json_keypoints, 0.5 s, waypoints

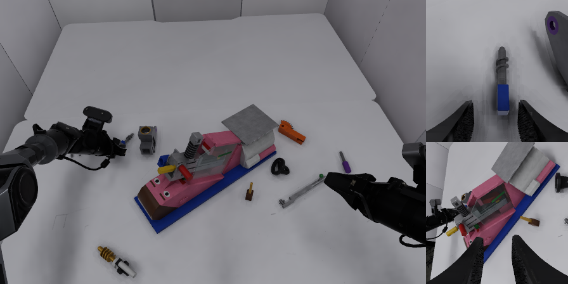R 249 -192 266, 75 46 -47, -3 -70 -72, 24. L 559 271 27, 54 -28 -79, -46 -89 1, 36. Camera 7 37 688, 63 -5 -77, -8 -100 0
{"right": {"points": [158.8, -246.9, 322.3, 250.0, -176.8, 281.5, 248.8, -207.5, 249.8]}, "left": {"points": [494.3, 305.4, 122.3, 546.0, 246.3, 27.3, 571.8, 296.5, 26.9]}}

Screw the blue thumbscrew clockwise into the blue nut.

{"right": {"points": [159.0, -247.0, 322.1, 250.2, -176.8, 281.4, 248.9, -207.8, 249.4]}, "left": {"points": [504.5, 297.0, 109.0, 555.4, 236.9, 14.1, 582.4, 287.7, 13.8]}}
